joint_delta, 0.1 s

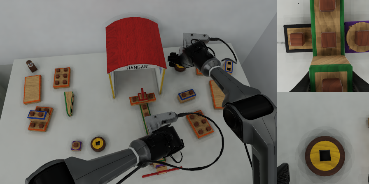R joints 11 133 -109 -17 43 32, 562 -211 65, 50 -9 -86, -19 -98 -1, 80. L joints -64 114 -79 14 55 -76, 216 -44 67, 17 2 -99, 10 -99 0, 31. Camera 31 36 772, 50 -6 -86, -11 -99 0

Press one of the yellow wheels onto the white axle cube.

R522544425451577635501 L500500500500500500469
